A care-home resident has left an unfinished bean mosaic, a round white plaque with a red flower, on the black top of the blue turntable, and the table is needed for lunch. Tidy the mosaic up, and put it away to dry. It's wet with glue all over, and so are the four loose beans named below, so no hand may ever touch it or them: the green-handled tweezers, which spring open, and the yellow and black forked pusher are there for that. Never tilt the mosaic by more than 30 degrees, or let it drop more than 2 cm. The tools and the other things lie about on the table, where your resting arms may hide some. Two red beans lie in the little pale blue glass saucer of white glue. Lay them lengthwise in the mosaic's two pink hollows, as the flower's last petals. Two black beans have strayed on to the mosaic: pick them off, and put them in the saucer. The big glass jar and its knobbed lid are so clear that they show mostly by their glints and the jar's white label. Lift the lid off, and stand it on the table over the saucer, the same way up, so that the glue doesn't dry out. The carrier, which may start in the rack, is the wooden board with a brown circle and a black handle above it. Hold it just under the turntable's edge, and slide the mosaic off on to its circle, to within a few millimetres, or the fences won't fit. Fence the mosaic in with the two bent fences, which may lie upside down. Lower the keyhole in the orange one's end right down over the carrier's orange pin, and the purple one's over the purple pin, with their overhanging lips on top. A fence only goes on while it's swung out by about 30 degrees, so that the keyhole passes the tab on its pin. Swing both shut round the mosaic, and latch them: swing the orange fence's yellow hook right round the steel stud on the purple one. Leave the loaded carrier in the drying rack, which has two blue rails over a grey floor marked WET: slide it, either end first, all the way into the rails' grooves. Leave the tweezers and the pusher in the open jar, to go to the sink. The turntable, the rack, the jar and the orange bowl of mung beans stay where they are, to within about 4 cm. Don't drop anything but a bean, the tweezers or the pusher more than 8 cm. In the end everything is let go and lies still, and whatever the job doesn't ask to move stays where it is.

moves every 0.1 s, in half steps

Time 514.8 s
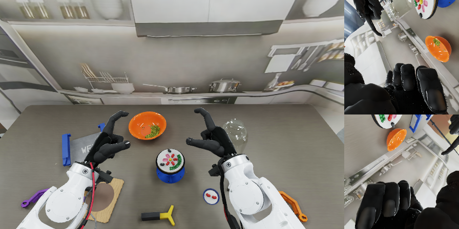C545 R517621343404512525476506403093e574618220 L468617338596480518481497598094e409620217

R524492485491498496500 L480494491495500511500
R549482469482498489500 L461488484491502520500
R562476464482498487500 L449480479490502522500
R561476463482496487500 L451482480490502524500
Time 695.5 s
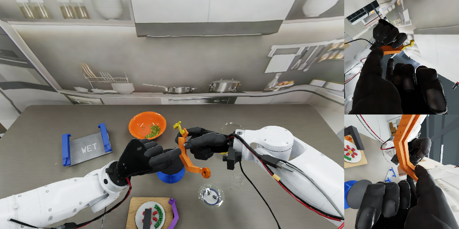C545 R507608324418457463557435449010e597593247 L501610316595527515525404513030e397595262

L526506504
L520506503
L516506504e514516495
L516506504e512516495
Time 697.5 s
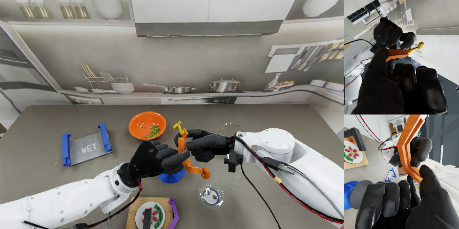C545 R508609323418457463557435449028e598593246 L508611315595527514525404513011e401598263

R507504498
R516506510
R528510519
R531512526
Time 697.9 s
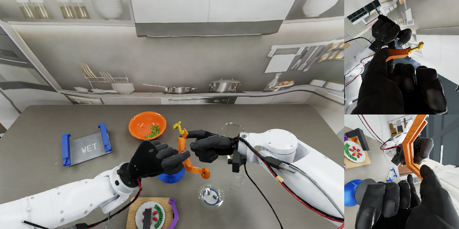C545 R512611324418456463557435450029e598593246 L508611315595527514525404513011e401598263

R517506516
R513504514
R516504512
R517504514
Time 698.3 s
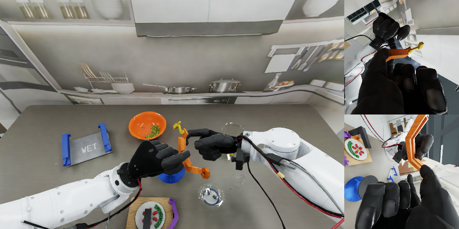C545 R515612326418456463557436449029e597593247 L508611315595527514525404513011e401598263

R514504512
R512504511
R514504512
R514504512
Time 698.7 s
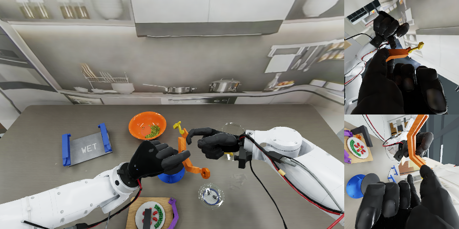C545 R517613328418456463557436449029e597593248 L508611315595527514525404513011e401598263

R508502508
R503502505
hold
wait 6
R506496499503496495500 L476514490496498507500
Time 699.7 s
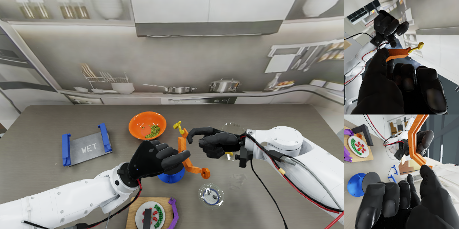C545 R518613329418457462557435449029e597592249 L507611315595528514526404513011e400598262

R511492499508492492500 L449526479492498515500
R516488500511492490500 L435538472489498518500
R512494501506496493500 L462524478493500511500
R493494486506492491500 L462524478493500511500
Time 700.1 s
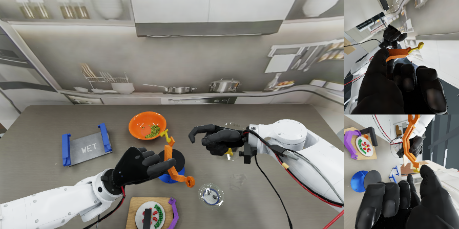C545 R519612328418464456556435449029e597590250 L497616311592537514534408518011e391593257

R475494467512488486500 L451530473492500517500
R467486457514486487500 L435538472491500520500
R480490472508490492500 L460524478493500513500
R479496470509490490500 L460524480493498513500
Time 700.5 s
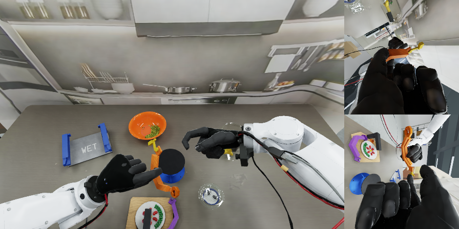C545 R514611322419475447555434448029e599589249 L488621307587547513543413523011e383588252

R471498460512488486500 L449530473492500515500
R462494452514486487500 L437538472489500518500
R477496470508490492500 L462524480493500513500
R475496467508490492500 L460522480493498513500e479484470
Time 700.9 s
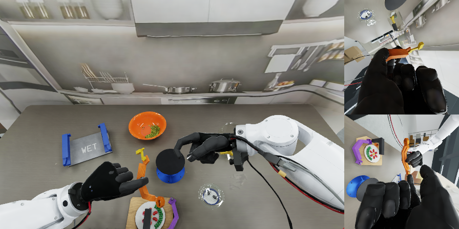C545 R508611314422486439553434447029e600587249 L478626303582556511552419528011e377582247

R469500459512488486500 L449528473492500515500e474478463
R461496451514486485500 L435536472489498518500
R475496469510490492500 L459522482493498511500
R475496467510490492500 L462526480493498513500
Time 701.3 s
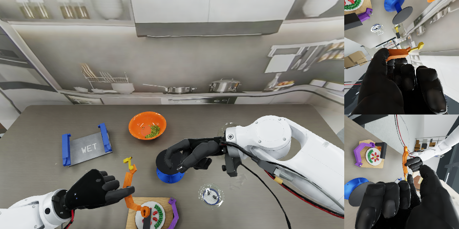C545 R502611307427497432552434446029e601586249 L469631299576564509559426533011e373578241

R469500457512488486500 L452536476489500518500
R460496447514484485500 L441546473488498524500
R477496470508490492500 L465526483492500515500
R472494464510490492500 L473532483490500514500
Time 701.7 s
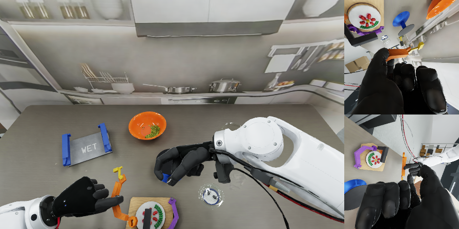C545 R497611299432509427550433445029e600585250 L460638296568573505567436538011e370573237

R462498452514486485500 L467546482488498522500
R457494448514484487500 L465546483488498522500
R459494449514484487500 L477546486488498522500
R456498444516484485500 L484552490487498526500
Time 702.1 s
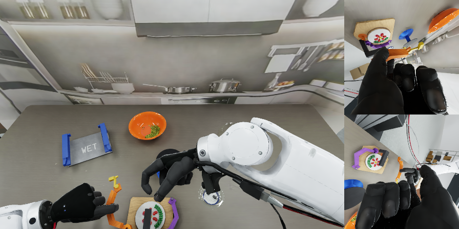C545 R489611290442524422548433443029e598585254 L455647294555584499575451544011e369571236

R458494446513484489500e478510521 L488546491488500522500
R460494447514484487500e473510526 L491546494489500520500
R456496444514482485500 L495554497486498523500
R460494447514484487500 L495548497488498522500
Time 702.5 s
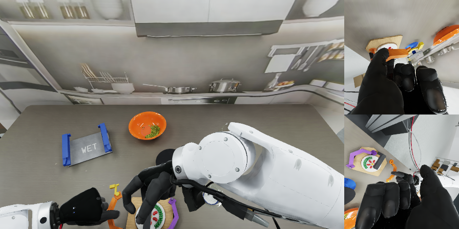C545 R481611280454537420548434442029e593586260 L453657293541591492581468549011e370572237

R460496447514484487500 L499546496488498522500
R457500442516482483500 L503554497486498523500
R463500450514482487500 L507542496489500518500
R464510452514482485500 L520524501495500511500
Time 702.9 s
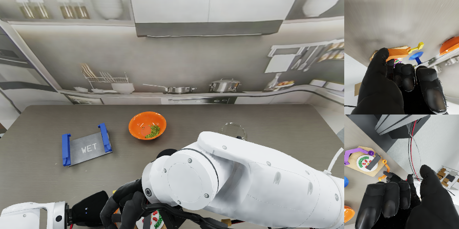C545 R473612270467550420547435440029e584584268 L454666293527595486584483552011e372575239

R462524454519480480500 L532516504497500505500
R463536448522474479500 L529506501
R471546458520476476500 L508504500
R480560470520478476500 L498502501
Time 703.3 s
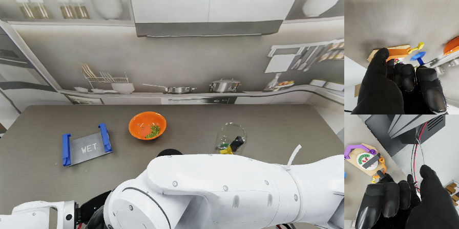C545 R467620262488565425546437438029e572581278 L458667293527595485584485552011e373577241

R486568480520478478500 L498502501
R495548488512486484500 L496502499
R498550493510488486500 L496504499
R497562497514486483500 L496502499
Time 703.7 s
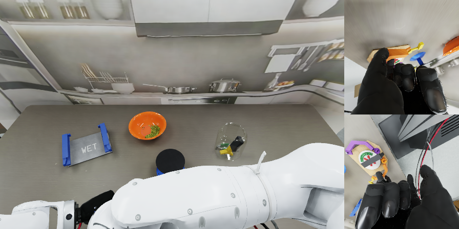C545 R465631260504574432546439436029e562579282 L458667294526595485584485552011e373577241

R499558494512486484500
R499558494512484484500e460508505
R499562496514486485500e458512502
R499558489510488486500
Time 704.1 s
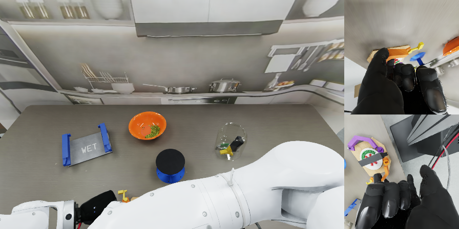C545 R465643260519579441546440435029e554580283 L458667294526595485584485552011e373577241

R500534492504492491500
R499528496506494493500
R499530498508494494500
R501530496506494491500
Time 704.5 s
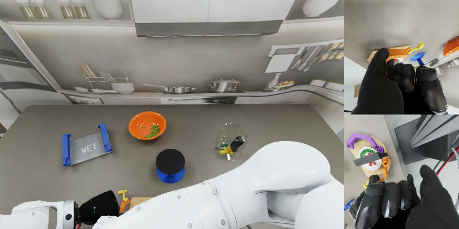C545 R465649259526580446546441434029e549580283 L458667293526595485584485552011e373577241

R500524498504494493500
R500518500503496495500
R500516500503496497500
R499514498503496497500
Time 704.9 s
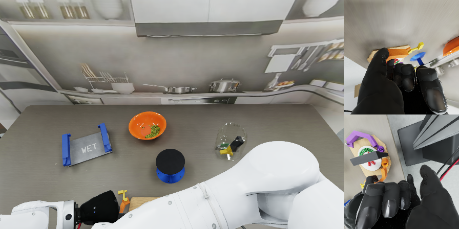C545 R465653259531581449547441434029e546580283 L458667293526595485584485552011e373577241

R499516498503496497500
R499516498503496497500
R500510498
R499504496
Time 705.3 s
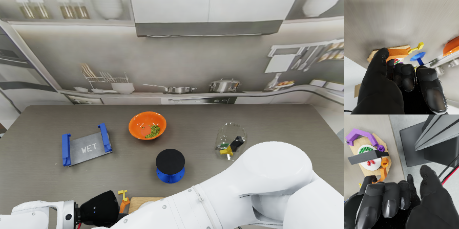C545 R465655259534581452547441434029e544580283 L458667293526595485584485552011e373577241

hold
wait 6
L505500503
L510500509500504502500
L508500508
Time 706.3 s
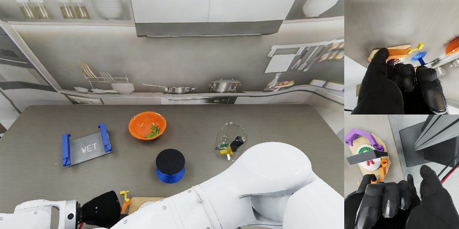C545 R464655259534581451547441434029e544580283 L459667293526595484585486550011e373577242

L504500516
L506502516500502500500
L507500514
L501498511
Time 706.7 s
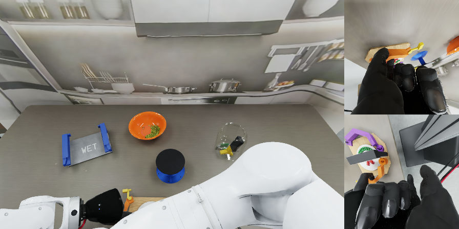C545 R464655259534581451547441434029e544580283 L460668295525595483586486549011e374578244

L499498506
L499498506
L499498506
L499498506
L499500504
hold
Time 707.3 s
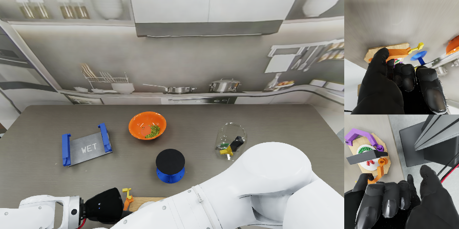C545 R464655259533581451547441434029e544580283 L460668295526595483586486549011e374578244

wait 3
L500502502500498502500
L500504502499496504500
hold
hold
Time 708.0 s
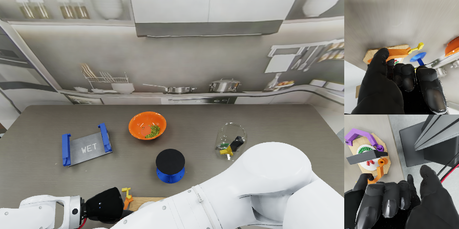C545 R464655259533581451547441434029e544580283 L460668296524596483585487551011e374579244

L500508498
L500514498
L499512498
L499514498
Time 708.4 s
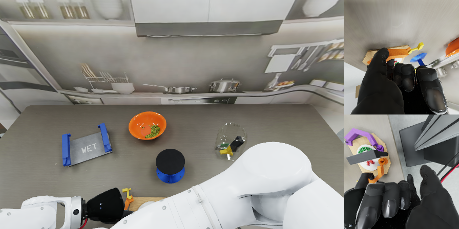C545 R464655259533581451547441434029e544580283 L460669296525596484585487551011e375579244

L499516498500502500500
L499516498
L499516498
L499518498500504502500
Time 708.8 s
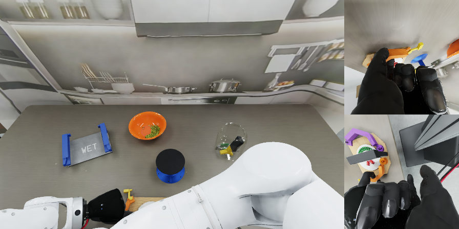C545 R464655259533581451547441434029e544580283 L460672296525596484586486550011e376581245

L499516498
L499508498
L499504498
L499504498
L499504498
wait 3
R521482514507496506500
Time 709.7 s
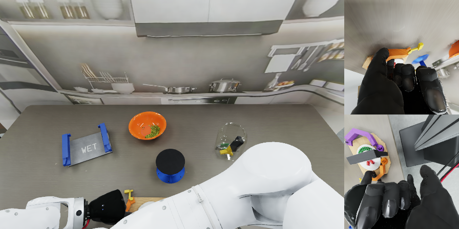C545 R465655259533581452548442434029e545580283 L460673296524596483586487549011e376582246

R543464527512490511500 L500504500501502502500
R555456534513488514500 L502504500
R537468524510492511500
R542478523508492508490 L500500502501500502511
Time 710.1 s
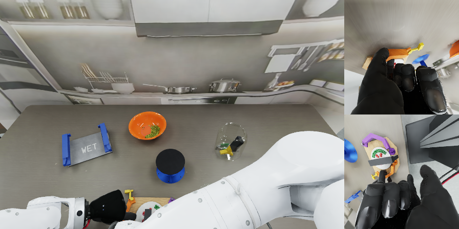C545 R473648264529587461557451434028e558574284 L461674296523596484587487548011e377582246

R554478530510488511490 L498498501501500502511
R567476539512488511500 L495496503500500500506
R545484527508494508500 L499494504
R547492526508494508490 L499486506
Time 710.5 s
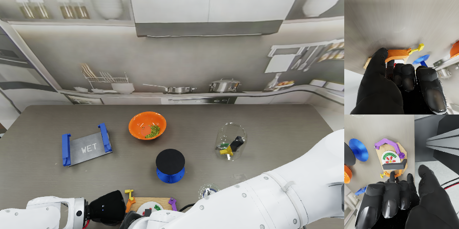C545 R482645270524592469565461435018e574569281 L460674296522596483587488548016e376581246

R556494532510490511490 L499478506
R570496540510492509500 L503474505
R549498527507496506500 L505480505
R547508526506494508490 L501476504
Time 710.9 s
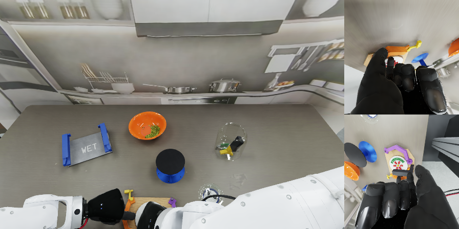C545 R493644277519595476571470437005e588565273 L460670296522596483587488548016e375579245

R554514532510488511489 L497470503
R569520538512492511500 L497466503
R549514527507496506500e549498450 L499476504
R544528523507496506500e538506456 L490470500504500501500
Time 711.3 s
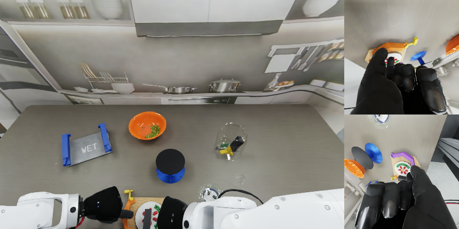C545 R502647283514598484578480441000e599563264 L459666295522596483587488548016e373576243

R541540527511490513500 L479460493503500503500
R557556526511490513500 L473452491505500503500
R541540516506494508500 L484464496
R536544513505496505500 L482482498506502508500
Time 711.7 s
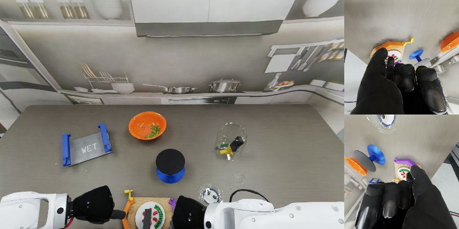C545 R509655287505600493583491445000e604565257 L454660294519597485587490547016e370571239

R529546515508492510500 L478492499509502513500
R537552515506494508500 L478494499509502513500
R532542512507494506500 L484494498508502510500
R524532510505496505500 L488494499508502508500
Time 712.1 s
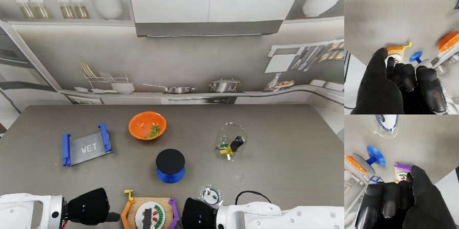C545 R514663290499600499587500450000e605567255 L449659293510599491589495546016e369568236

R515520506 L492504500508500508483
R508508502 L496512501508500508483
L499514498506502508500
L500510498505502505500
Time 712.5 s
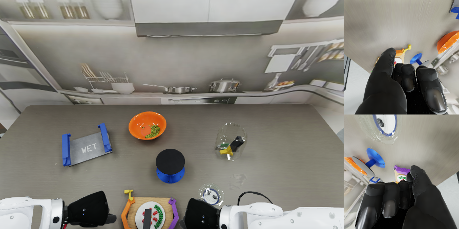C545 R516665291499600499587501450000e605568255 L448662293504600495589498545000e369568236

L500510500505502505500
L500512500505500505500
L500512500504500507500
L502506499
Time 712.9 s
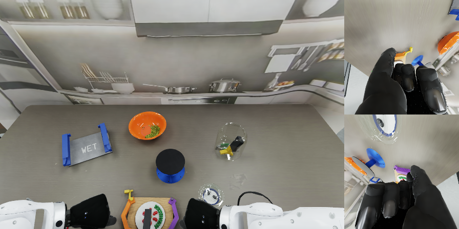C545 R516665291499600499587501450000e605568255 L447665293499600498590502545000e369569236

L506498499
L504496501
L503496503
L503496503
L501498502
L501498502
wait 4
R498522501500498498500 L498522500
R495544503 L498544501502500499500
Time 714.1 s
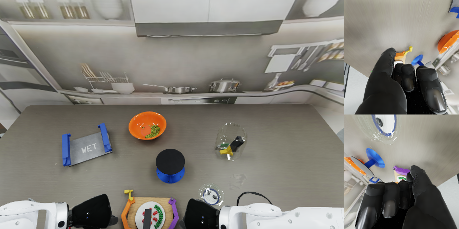C545 R515667291499600499587501451000e604569256 L448667293500600500590500544000e370570237

R493550502 L496552499
R493544502500498498500 L499548498
R483526510 L511528505
R473512516 L520514509
